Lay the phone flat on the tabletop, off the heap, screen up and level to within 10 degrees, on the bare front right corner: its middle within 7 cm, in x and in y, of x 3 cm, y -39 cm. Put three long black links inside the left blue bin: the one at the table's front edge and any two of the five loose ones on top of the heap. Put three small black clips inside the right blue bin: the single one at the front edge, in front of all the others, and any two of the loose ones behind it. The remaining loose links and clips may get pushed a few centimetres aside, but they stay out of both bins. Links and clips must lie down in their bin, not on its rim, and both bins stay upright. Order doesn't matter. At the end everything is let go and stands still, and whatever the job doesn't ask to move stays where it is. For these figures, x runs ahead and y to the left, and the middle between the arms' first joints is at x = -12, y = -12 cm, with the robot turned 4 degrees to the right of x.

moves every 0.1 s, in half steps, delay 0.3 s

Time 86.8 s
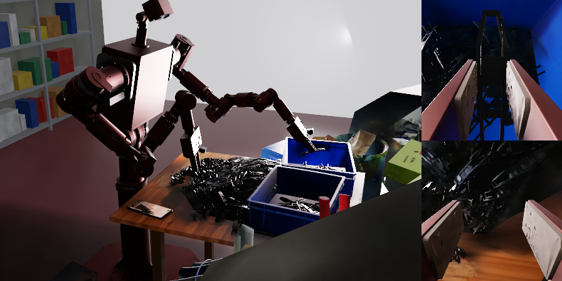C520 R483692688515599499482502402043e434670657 L609686714560576476476489404019e519650782

R419522565501490521500 L509534497
R444532546501492515500 L503514497
R462540531501494508500
R480534516
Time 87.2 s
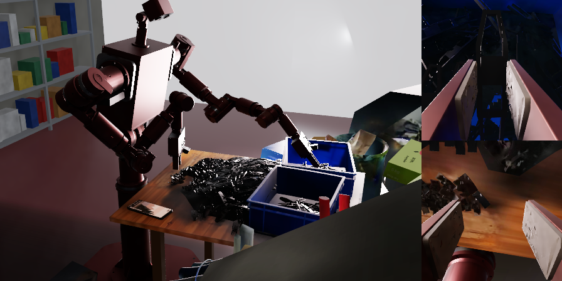C520 R463697705496600501489501401043e428671664 L613701713560577477476490403019e518649779

R492528507e504506482 Le508496510
R496518501e514504480 Le510494511
R500510500
R500506500
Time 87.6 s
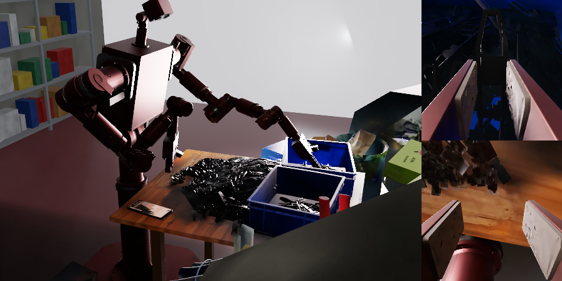C520 R456704711491600502492501400043e426672664 L613702712560577477476489403019e518649779

hold
hold
hold
hold
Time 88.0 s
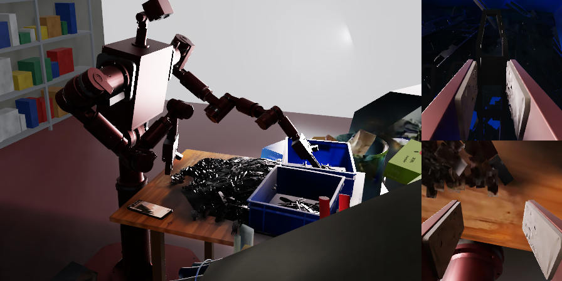C520 R455706711491600501492501400043e427673662 L613702712560577477476490403019e519648780

hold
hold
R498516501501498502476 L500500500500500500516
R494532500501498502476 L500500500500500500516
